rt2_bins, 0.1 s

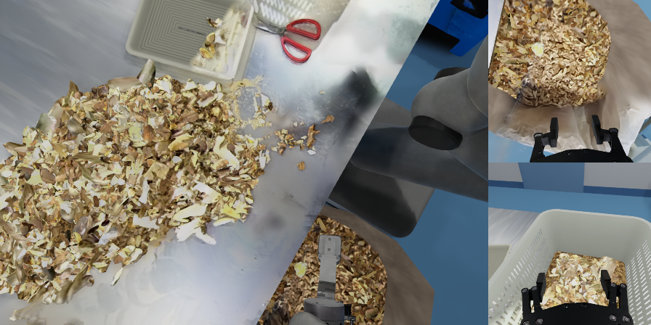R 459 -337 312, 93 25 -29, 26 -97 1, 71. L 2 502 53, -34 1 -94, -84 -46 29, 44. Camera 298 376 768, 4 -7 -100, -86 -50 1

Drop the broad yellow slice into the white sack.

0 128 128 128 128 128 128 0 128 128 128 128 128 128 90
